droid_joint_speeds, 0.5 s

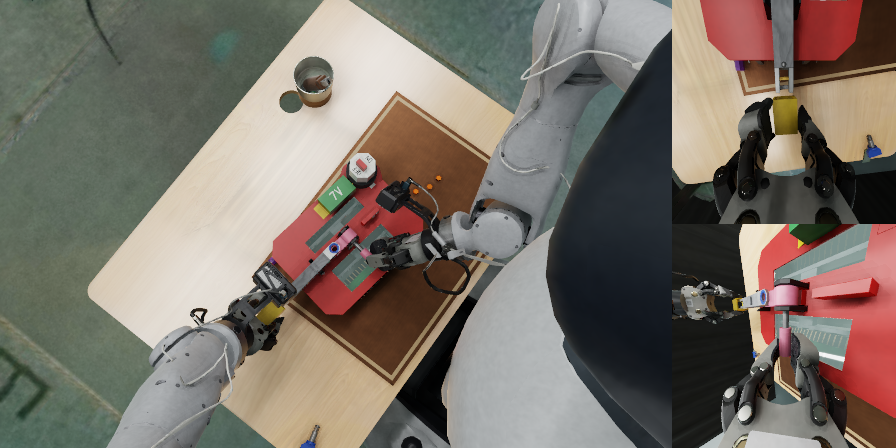R joints -31 -61 -49 -94 45 -11 -50, 240 -28 88, 56 60 -57, -8 -64 -76, 15. L joints 3 -64 59 -76 38 -17 11, 328 160 89, -7 -46 -89, -99 14 1, 30. Camera 224 105 1109, 10 -14 -98, -80 -60 0

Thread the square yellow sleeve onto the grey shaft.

[0.00, 0.00, 0.00, 0.00, 0.00, 0.00, 0.00, 1.00, 0.00, -0.02, 0.01, 0.00, 0.05, 0.02, 0.01, 1.00]
